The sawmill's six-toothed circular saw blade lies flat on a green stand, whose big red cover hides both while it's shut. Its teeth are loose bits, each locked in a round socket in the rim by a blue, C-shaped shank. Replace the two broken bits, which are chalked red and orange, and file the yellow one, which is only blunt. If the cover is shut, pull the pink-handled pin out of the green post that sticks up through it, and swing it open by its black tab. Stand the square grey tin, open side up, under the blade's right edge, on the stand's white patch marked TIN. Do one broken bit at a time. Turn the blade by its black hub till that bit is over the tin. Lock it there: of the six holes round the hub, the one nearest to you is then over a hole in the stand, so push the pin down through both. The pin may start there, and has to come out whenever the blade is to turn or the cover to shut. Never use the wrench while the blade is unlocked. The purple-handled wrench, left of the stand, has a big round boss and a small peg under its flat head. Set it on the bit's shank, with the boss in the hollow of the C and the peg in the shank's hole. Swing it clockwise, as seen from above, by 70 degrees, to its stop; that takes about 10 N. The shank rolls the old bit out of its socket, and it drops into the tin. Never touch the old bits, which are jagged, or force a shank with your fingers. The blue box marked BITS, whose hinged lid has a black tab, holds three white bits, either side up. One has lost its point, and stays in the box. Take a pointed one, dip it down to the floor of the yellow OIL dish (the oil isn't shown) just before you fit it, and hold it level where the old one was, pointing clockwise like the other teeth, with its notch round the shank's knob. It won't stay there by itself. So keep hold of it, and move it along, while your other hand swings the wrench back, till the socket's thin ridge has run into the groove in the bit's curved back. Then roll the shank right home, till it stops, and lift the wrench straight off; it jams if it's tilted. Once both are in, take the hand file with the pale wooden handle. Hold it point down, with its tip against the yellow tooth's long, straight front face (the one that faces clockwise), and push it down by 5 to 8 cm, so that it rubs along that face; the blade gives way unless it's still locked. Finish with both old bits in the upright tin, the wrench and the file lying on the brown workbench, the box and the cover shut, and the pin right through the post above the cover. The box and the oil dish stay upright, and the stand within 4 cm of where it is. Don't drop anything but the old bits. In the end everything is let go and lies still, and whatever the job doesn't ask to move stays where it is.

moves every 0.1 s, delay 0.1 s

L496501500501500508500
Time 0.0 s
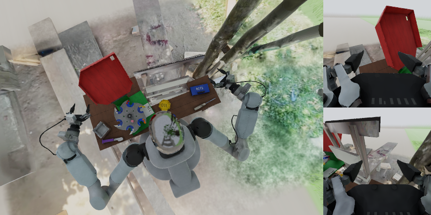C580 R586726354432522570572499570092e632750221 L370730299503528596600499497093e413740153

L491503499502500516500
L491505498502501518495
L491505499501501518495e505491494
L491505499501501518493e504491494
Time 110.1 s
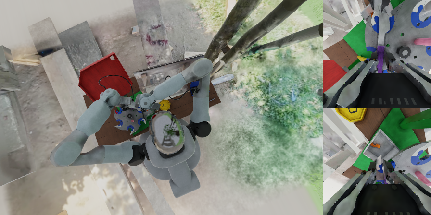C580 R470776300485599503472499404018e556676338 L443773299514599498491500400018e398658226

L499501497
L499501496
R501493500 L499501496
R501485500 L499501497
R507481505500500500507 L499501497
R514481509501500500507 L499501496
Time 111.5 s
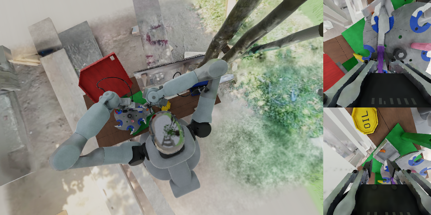C580 R482766305485599502473498404039e573674336 L443773297515599500504499400018e397659221

L500501492499492500490
L500501492500492500490
L500501491500491500490
L501501491499491500490e511488492
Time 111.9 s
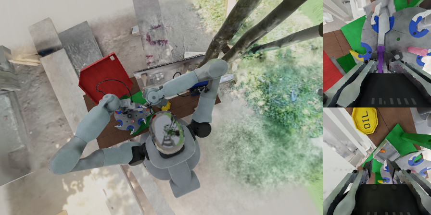C580 R482766305486599502473498404039e573674336 L443773294514599502516500401018e397659217

L501501491499491500490e516483495
L501501491499492501490
L501501493499495501490
L501501493499496500490
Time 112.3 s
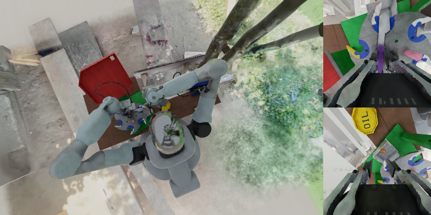C580 R482766305486599502473498404039e573674336 L443773293514599504528500404018e401655214

L502501492499493500490e519482498
L501501492498494500490e525476500
L501501492499495500490
L502501492499493500490
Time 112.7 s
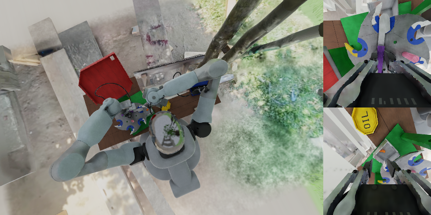C580 R482766305486599502473498404039e573674336 L444773291513599505535500406019e407650214

L502501492498495500490e519484500
L502501493e519484503
L502501493
L502501493
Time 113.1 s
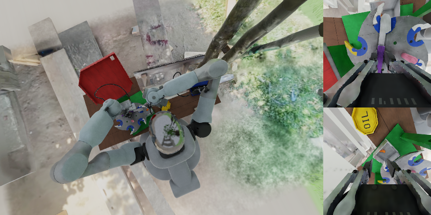C580 R482766305486599502473498404039e573674336 L444773291513599506539501408019e411646214

L502501493
L502501493
L502501493
L502501493
L502501493
L502501493
L502501493
L502501493
L502501493
L502501493
L501501496498504500490
L501501499498510499490
L500501502499512499490
L500500505500511500490e503497511
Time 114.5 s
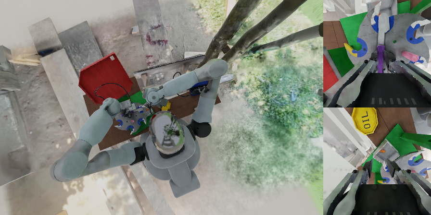C580 R482766305486599502473498404039e573674336 L444773291514599504531500405018e411646215

L500499504500506500490e505496508
L499499504
L499495504
L499492504
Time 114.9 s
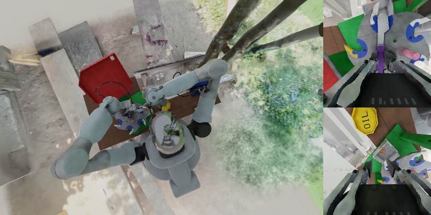C580 R482766305486599502473498404039e573674336 L444773291515599502523498403018e412646217

L499490504
L499490503
L499493503
L500496504
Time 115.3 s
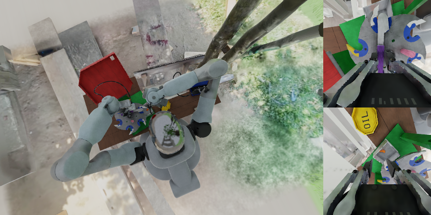C580 R482766305486599502473498404039e573674336 L444770291515599502524498403018e413645216

L500498504
L500498504
L500498504
L501498504
L501498503
L501498502
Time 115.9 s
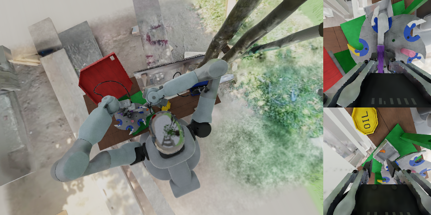C580 R482766305486599502473498404039e573674336 L444770292514599502524499403018e413645215

L501499502
L501499502
L501499502
L501499502
L501499502
L500499502
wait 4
L500496500
L500492500
L499482500
L497475500
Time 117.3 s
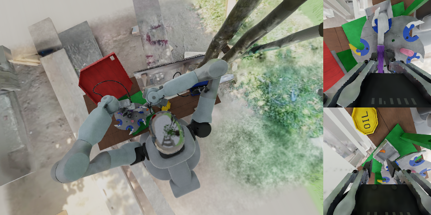C580 R482766305486599502473498404039e573674336 L443767291514599502524499403018e413645214

R491501493501500506500 L485478496500501500490
R482502486502499511500 L474484491
R482502481501498511500 L471487490500501500490
R482501483500497511500 L471489488e491512477
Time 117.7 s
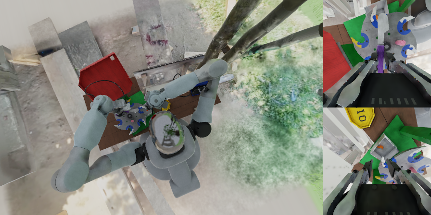C580 R477766302476597504473498404039e574677338 L437759288514599501522498402018e414646205

R482500485500496511500 L469492486499501500490e490513477
R482500485499496511500 L470493485
R483499485499494510505 L469495484500501500490
R485498487499493510505 L469498482499501500490
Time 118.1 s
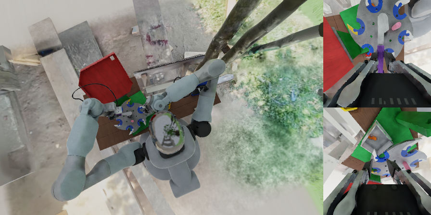C580 R469767297460592503479494402040e574683340 L424756282514599499519497402018e412650197

R485498488499494510500e507512503 L470499482499501500490e504502486
R487498487499493509500e507508502 L471501481499501500490e508499487
R490498488499491508500 L470502478499501500490
R491498489499492508500 L471503478499501500490
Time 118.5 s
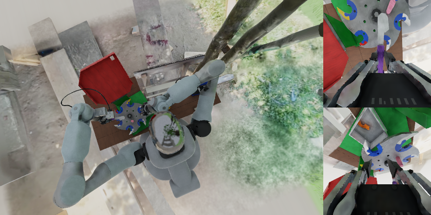C580 R462765292448585497491491401043e576688342 L412756274514599497516495401018e413651190

R491496488499492507500e507507501 L473504478499501500490e509497491
R492494486500490507500e506500499 L474504476499502500490e513492495
R493495489501490507500 L473504475498501500490
R495495489500490505505 L475508475498501499490
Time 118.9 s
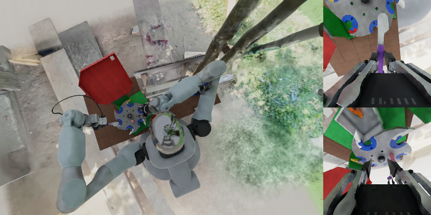C580 R458763287439579489505491401043e580691342 L401757264514599495513493401018e416651186

R495494488500490505505e505497498 L476511475498502499490e506495501
R493491490501490506500e505490496 L478512475498502499490e509490506
R496494491502490504500 L481519477497501499490
R496494491501490504500 L486527480496501498490
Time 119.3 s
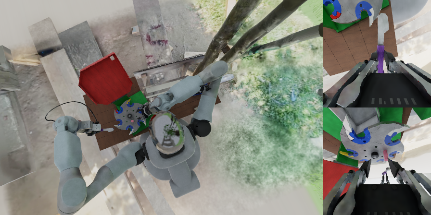C580 R456761282436574480522493403048e582691342 L392762254515599492509491401018e417650186

R495493492501490504500e502489496 L490528482496502497490e489503512
R494494493501489503500e498481494 L496530488497502497490e488503515
R493497495502489502500 L501534492497502497490
R493498495502490502500 L505536494497502496490
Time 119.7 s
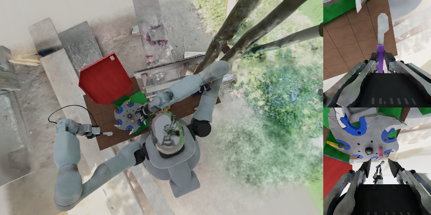C580 R454758278436571471538496408048e582688340 L388774248518598487506486401018e411653190

R492500494502489501500e488484497 L507534496497501497490
R491502494501489501500e484479496 L507530498498501498490
R491504499502491500500 L508525499
R493503500502494500500 L506518499499501498490
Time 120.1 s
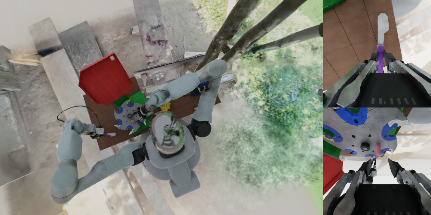C580 R451759275441571462553499415048e578683340 L390787247521597484504483401018e403658194

R495500501 L504515499
Re497485494 L501513500
Re498482493 L501511500
L500509500
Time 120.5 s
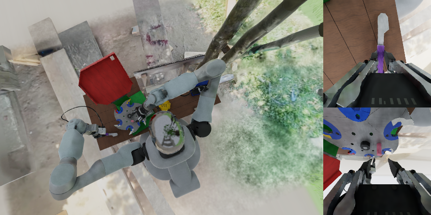C580 R450759275442571461556500417048e575680339 L392793247522596483503482402018e400662196

L500508500
L500506500
Re498491496 L500505500
Re498489495 L500505500
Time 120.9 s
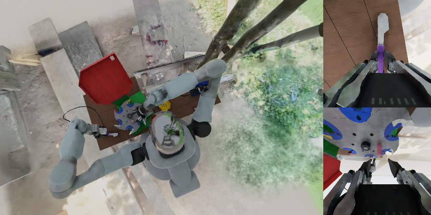C580 R450759275442571461556500417048e575678338 L392796247522596483503482402018e398663196

L500506500
L500506500
L500503500
hold
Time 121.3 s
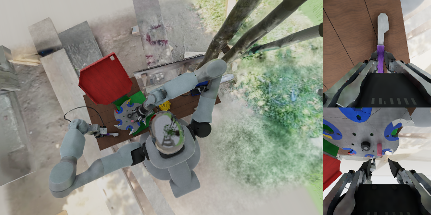C580 R450759275442571461556500417048e574676337 L392798247523596483503482402018e397665196

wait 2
R498508498 L500501500500500500519
R495515497 L500501500500500500519
R495519496500500499491 L500500500500500500516
R494518496500500500491 L500500500500500500506
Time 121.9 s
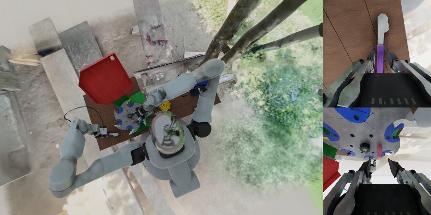C580 R449763274442571461556500417047e571677338 L392798247523596483503482402033e397665196

R494518496500500500488
R494519496500500500492
R496511498 L499494501
R500504500 L497489502
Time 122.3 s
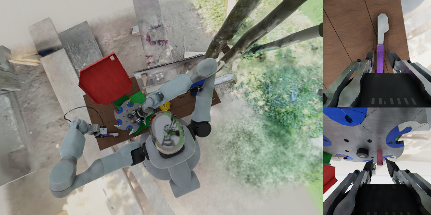C580 R446769272442571461556500417035e566680340 L392798247523596483503482402036e397664196

R499500501500500500466 L496478505500498501500
R499500501500500500466 L496470507501497501500
R500500501500500500477 L504469512502491501500
R500500500500500500485 L514472515503485502500
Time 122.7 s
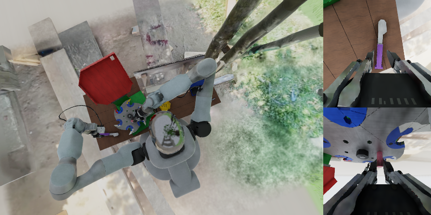C580 R446770272442571461556500417016e565680340 L391788250523596485508483402036e402660195

R500500500500500500485 L511484508501491501500
R500500501500500500485 L513485507501490501508
L518479513502484501508
L513483509502490501506
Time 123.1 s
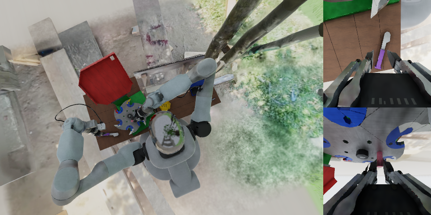C580 R446770272442571461556500417016e565680340 L396780255523597492527486405040e408654193

R500492500 L514485509502490501506
R500484500 L520479514502484502500
R500479500 L523477517502482502507
R500479500 L525480518503483502505
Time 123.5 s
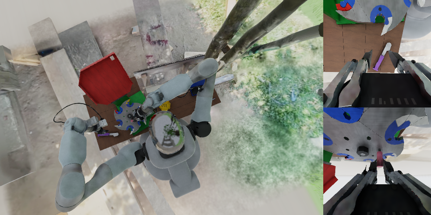C580 R446766272442572461556499417016e567678339 L402771261522598500547490413047e417649190

R499479500 L527485518502483502507
R499480500 L530488518501483501505
R499486500e503487493 L520494510501491500500
R501484501e507485491 L520497509501491501505
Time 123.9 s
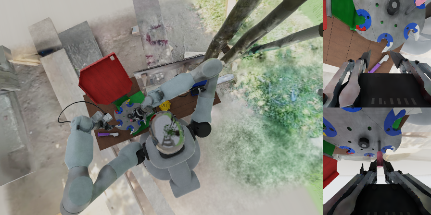C580 R446759272442571460556499417016e569675337 L412765269519598508568493427054e425644189

R504480503 L527496515500485501500
R502484504 L522497510500491501500
R512487510 L520499508500491501500
R525489515 L526499512499486501500
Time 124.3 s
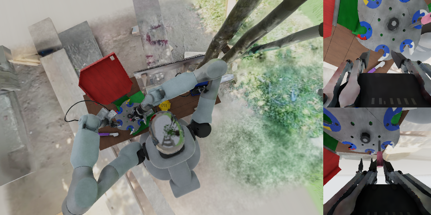C580 R448753273442571460556500417016e574670334 L420763274515598512579495439058e430641189

R521492515e532495488 L523499509499490501500e531480521
R522493513e530494486 L522499507498491502500e542476526
R524493515 L521498507497488503500
R522493515 L521499506498490502500
